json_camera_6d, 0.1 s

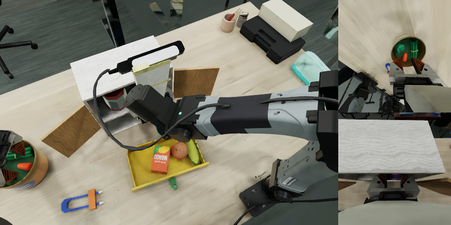R -69 -51 633, -35 -37 86, 90 -39 20, 51. L -400 135 553, 0 46 89, 4 -89 46, 43. Camera 659, 0 -46 -89
{"right": {"position": [-0.069, -0.051, 0.633], "rotation": [-0.263, -0.845, -0.466, 0.901, -0.388, 0.195], "gripper": 0.051}, "left": {"position": [-0.400, 0.135, 0.553], "rotation": [-0.999, -0.031, 0.019, 0.036, -0.888, 0.458], "gripper": 0.043}}

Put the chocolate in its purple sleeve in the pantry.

{"right": {"position": [-0.070, -0.051, 0.633], "rotation": [-0.263, -0.845, -0.466, 0.901, -0.388, 0.196], "gripper": 0.075}, "left": {"position": [-0.400, 0.135, 0.553], "rotation": [-0.999, -0.031, 0.018, 0.036, -0.888, 0.459], "gripper": 0.043}}
